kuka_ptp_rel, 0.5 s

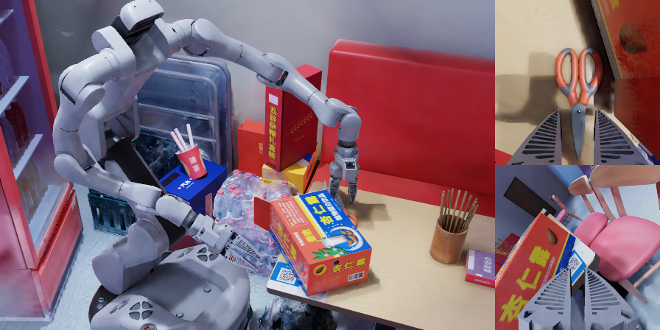R joints -77 -9 -16 -107 55 -9 -13, 498 -56 48, 84 28 -46, -16 -68 -71, 23. L joints 2 48 58 -65 4 48 -67, 549 405 34, 4 -4 -100, -78 -63 -1, 60. Base. Camera 1273 -1127 1329, -50 66 -56, 80 60 0

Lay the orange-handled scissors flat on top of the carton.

R: GRIP(23.1)
L: PTP_REL {A1 0.27, A2 -2.26, A3 0.14, A4 4.25, A5 -0.37, A6 -1.99, A7 1.28}
L: GRIP(50.1)
